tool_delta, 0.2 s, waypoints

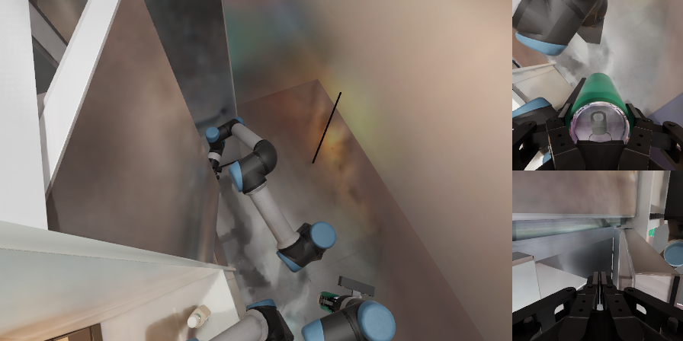R -273 1243 423, -19 -7 -98, 98 0 -19, 1. L 256 894 -96, 0 100 1, 95 0 -31, 59. Camera 1546, 0 92 38, 100 0 0

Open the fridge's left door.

R501524495504500500499 L500500500500500500460
